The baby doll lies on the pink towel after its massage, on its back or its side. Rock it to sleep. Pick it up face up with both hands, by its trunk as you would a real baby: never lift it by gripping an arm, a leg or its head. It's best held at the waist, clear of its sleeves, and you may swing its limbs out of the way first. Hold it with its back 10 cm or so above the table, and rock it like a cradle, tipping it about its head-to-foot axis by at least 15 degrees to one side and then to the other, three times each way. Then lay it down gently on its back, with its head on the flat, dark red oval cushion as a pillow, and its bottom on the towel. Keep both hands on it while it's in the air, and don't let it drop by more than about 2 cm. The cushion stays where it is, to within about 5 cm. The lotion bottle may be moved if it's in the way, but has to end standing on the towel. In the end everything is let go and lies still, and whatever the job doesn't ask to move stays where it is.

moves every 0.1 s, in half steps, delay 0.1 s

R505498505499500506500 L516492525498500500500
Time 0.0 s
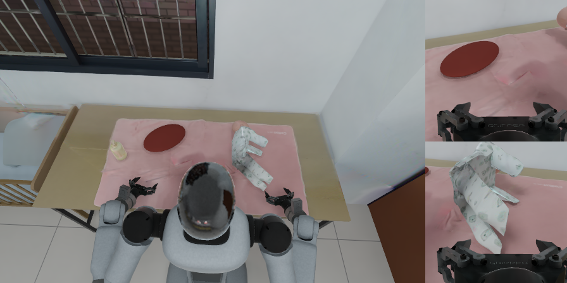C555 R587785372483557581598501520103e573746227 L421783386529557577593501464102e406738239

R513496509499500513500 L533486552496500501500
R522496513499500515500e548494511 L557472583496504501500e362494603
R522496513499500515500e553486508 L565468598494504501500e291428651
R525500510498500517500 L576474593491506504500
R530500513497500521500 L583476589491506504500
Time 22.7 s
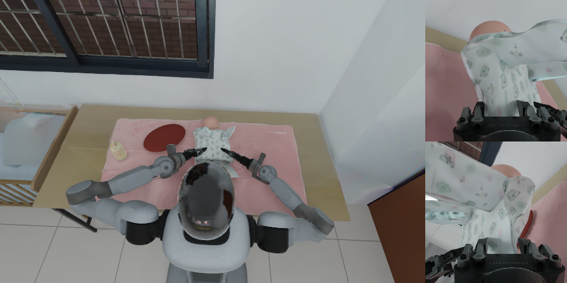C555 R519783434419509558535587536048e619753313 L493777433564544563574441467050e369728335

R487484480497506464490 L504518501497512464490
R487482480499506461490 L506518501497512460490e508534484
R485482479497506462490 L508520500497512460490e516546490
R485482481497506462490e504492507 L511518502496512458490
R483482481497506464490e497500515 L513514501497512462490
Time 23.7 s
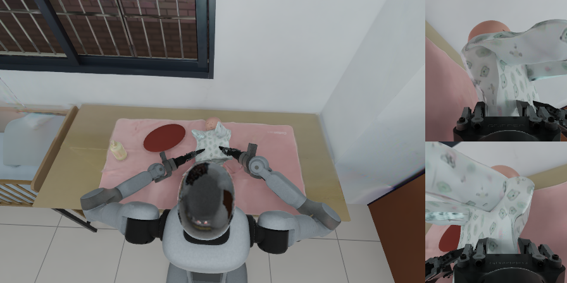C555 R519775432450552569583551521048e623747318 L493785435587499549521411461049e376743333

R482504486497496497490e504488516 L509500496499504494490
R485506487 L509498496
R487508487 L511498495
R484508485 L511498495
R484508485 L509498496
R485508487 L509498496
R485508487 L509498496
R484508485 L509498496
R484508485 L511498495
R485508487 L511498495
R485508487 L509498496
R484508485 L509498496
R484510485 L511498495
R472510486498492507490 L494496493499498506490
R460512487499488513490 L479492491501494512490
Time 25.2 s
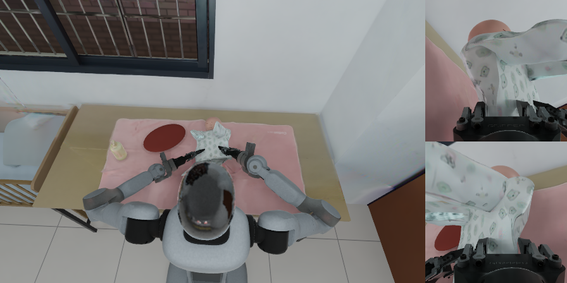C555 R519774432451554569584549521048e623746320 L493785435588497548518410461049e377743333

R443516487499484521490 L462490487500490518490
R436520489498482525490 L453490485499488523490
R429520488498480527490 L447488484500486525490
R427520489498480527490 L447488484500484525490
R421524488498480525490 L442494483499484523490
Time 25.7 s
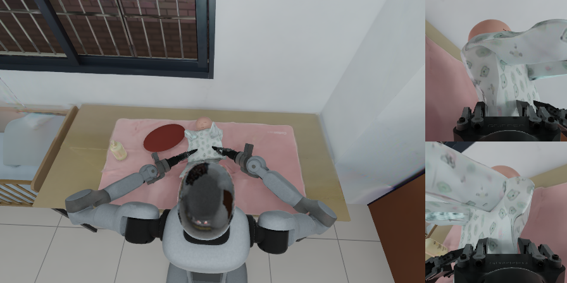C555 R508776433434542563571563531048e620749321 L480782433581512558539416463049e367730326

R417524489499480523490 L437498484501486520490
R435520487497486515490 L456500488499490515490e483462473
R435522487499488513490 L456506490500492510490e486468475
R421522488501484514490 L444506491503490512490
R415526488499484513490e457526533 L438512488501490512490
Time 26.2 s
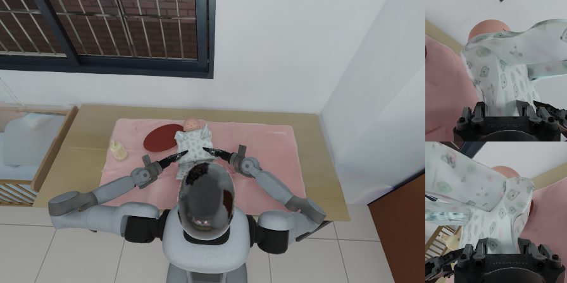C555 R493780433422530555556573540047e612756325 L465782430571523567555423468049e361717319

R417526489500486510490 L438514488502490508490
R415526488502486508490 L436518489501490506490
R419528487499486506490 L438520490501492506490
R419528487501488504490 L440520490503492505490
R417530487503488503490 L436524491503492505490
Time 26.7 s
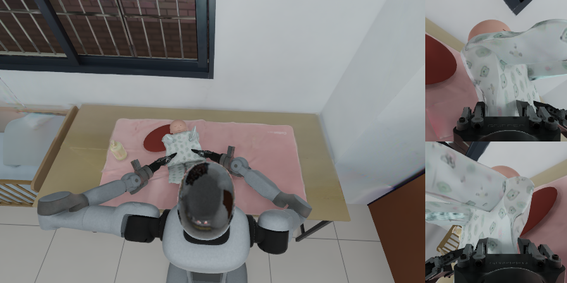C555 R476786434416523548547576546047e601761333 L448785428563526574563428471049e358707316

R419532487501488504490 L438526490501492504490
R423536488501488504490 L440532492501494504490
R423542488503488503490e436524517 L440538492503494503490
R435538487500490502490e443522512 L451534491503494503490
R456550488499494502490 L472546494
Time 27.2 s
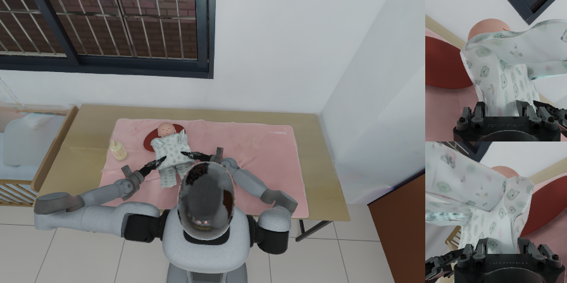C555 R459793434412519542541575551047e589766339 L432792426557526578567431474049e358704315

R473554490 L487552497
R478558487 L490554494499498502490
R482548486 L493544496
R487538489 L498536499e506536490
R489532488 L497530497e506532490
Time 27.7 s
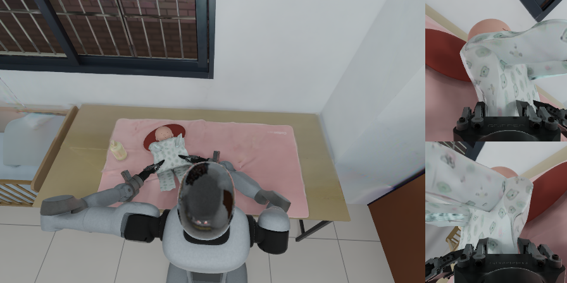C555 R456804434411518542540576552047e582768340 L429802426555526580569432475049e359711315

R489526488 L497524497
R489518490 L498516499
R489516490 L500514498
R489516490 L500514498
R491518490 L500516498
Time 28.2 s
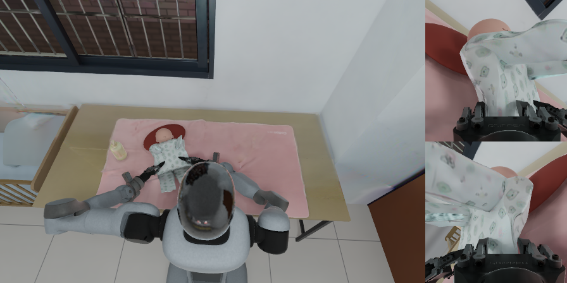C555 R456808434411518541540576552047e581769340 L429807426554526580569432475049e360716314

R491518490 L500516498
R491520490 L498518499
R491518490 L497516497
R491516488 L497514495
R490514486e501496506 L499512494
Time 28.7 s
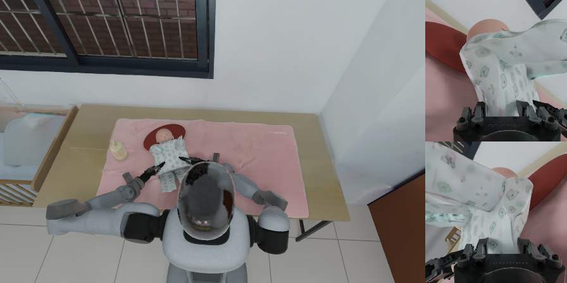C555 R456809435411517542539576552046e580769340 L429808427555525580569432474049e360718314

R490514486e501496506 L499512494
R490514486 L499512494
R492514485 L499512494
R492514485 L499512494
R492514485 L499512494
R492514485 L499512494
R492514483 L499512494
R492514485 L499512494
R492514485 L499512494
R492514485 L499512494
R492514485 L499512494
R492514483500498498530 L499512494498500500536
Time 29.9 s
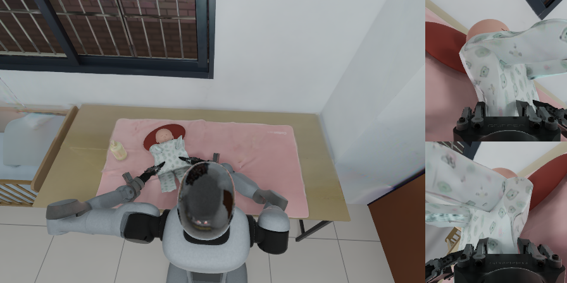C555 R456809435411517542539576552046e580768341 L429808427555525580569432475048e360718314

R492514483500498498530 L499512494498500500536
R492514485498498499526 L497512495498500500530
R506516499497500497509 L486516495497498503512
R512514505 L487514497
R509510504 L492508500
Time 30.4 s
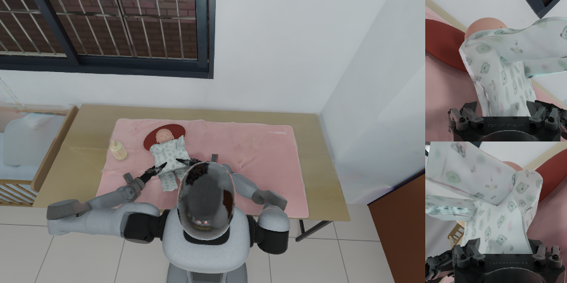C555 R453810432410517540538576552075e579768341 L430809426555525579568431474082e361719314

R507508504 L494504501
R505504503
R523498492 L488494482
R541492484 L475488465
R561486473 L466480444
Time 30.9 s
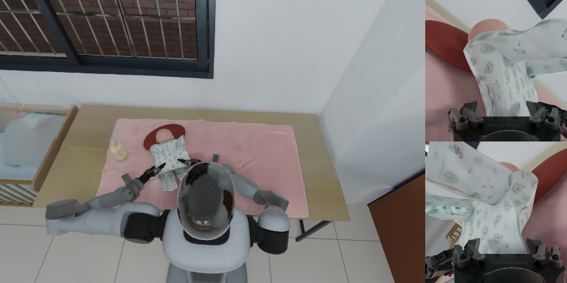C555 R457810432410518540539576552075e583768339 L427809424554526580569432475082e360716314

R570476467 L463472433
R572466466 L463464433
R566456468 L466458436
R551458473e547490458 L474460451
R540464478e534494463 L480470460
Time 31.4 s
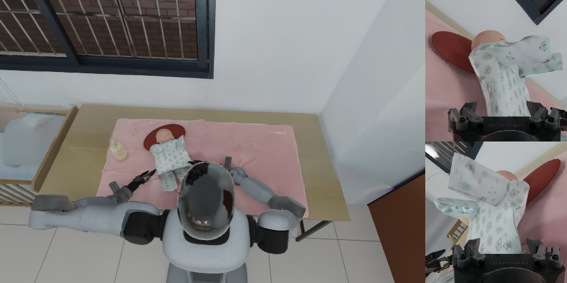C555 R474804425410519540539576552075e598765331 L416800409554526580569432475082e358699314

R520478487 L492482477
R507490496 L500496492
R498496499 L504498499
hold
hold
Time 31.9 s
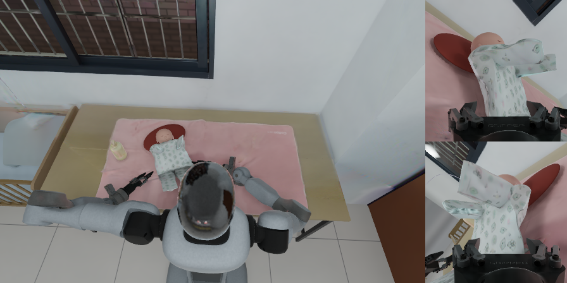C555 R478801423410519540539576552075e602764327 L414797405555526580569432475082e358692315

hold
hold
hold
hold
hold
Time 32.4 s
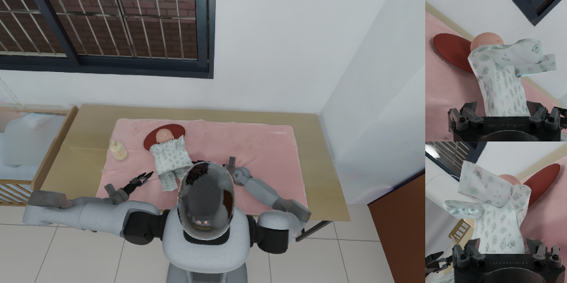C555 R478801423410519540539576552075e602764327 L415797405555526580569432475082e358692315

hold
hold
hold
hold
hold
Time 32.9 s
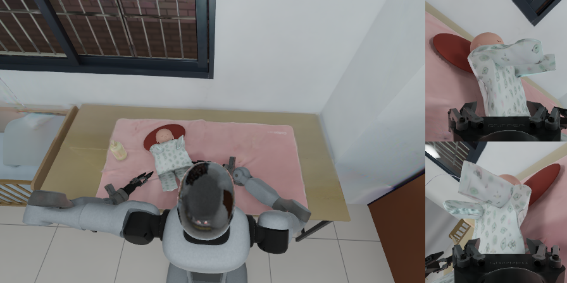C555 R478801423410518540539576552075e602764327 L415797405555526580569432475082e358692315

done
